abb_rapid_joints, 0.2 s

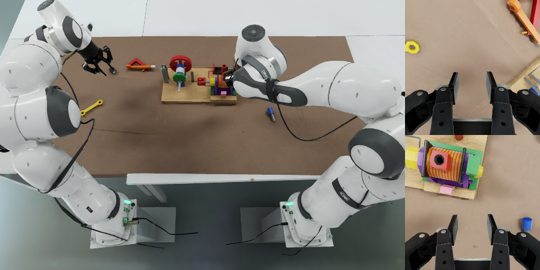R joints 51 -7 -18 -128 -10 129 31, 458 -136 163, 16 2 -99, 15 -99 1, 44. L joints -49 4 52 -115 -19 115 -22, 556 449 158, 0 -25 -97, 64 -75 19, 39. Camera -179 1 1049, 42 2 -91, 0 -100 -2
T_ROB_R: MoveAbsJ [51.1,-7.5,-18.3,-127.9,-10.3,128.6,31.2], vmax, fine, tool0;
T_ROB_R: g_MoveTo 44.0;
T_ROB_L: MoveAbsJ [-49.3,3.8,52.3,-115.1,-19.3,115.0,-22.4], vmax, fine, tool0;
T_ROB_L: g_MoveTo 38.9;

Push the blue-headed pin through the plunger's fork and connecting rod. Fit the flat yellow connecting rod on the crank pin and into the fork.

T_ROB_R: MoveAbsJ [49.3,-13.5,-20.0,-135.9,-12.8,132.4,27.3], vmax, fine, tool0;
T_ROB_R: g_MoveTo 43.9;
T_ROB_L: MoveAbsJ [-49.9,0.2,52.6,-117.6,-15.1,117.0,-32.4], vmax, fine, tool0;
T_ROB_L: g_MoveTo 38.6;
